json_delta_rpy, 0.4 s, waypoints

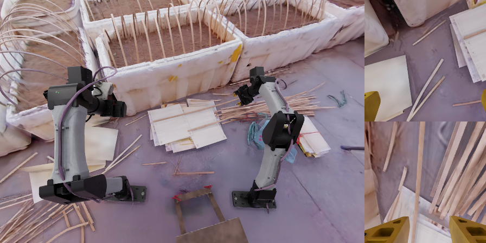R 519 -269 138, 37 21 -91, -77 -48 -42, 37. L 277 351 309, 46 -2 -89, -1 -100 1, 94. Camera -90 45 832, 53 1 -85, 4 -100 2

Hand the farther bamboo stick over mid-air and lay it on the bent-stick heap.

{"right": {"position": {"x": 36.6, "y": 22.1, "z": -49.0}, "rotation": {"roll": 4.4, "pitch": 0.4, "yaw": -5.2}}}
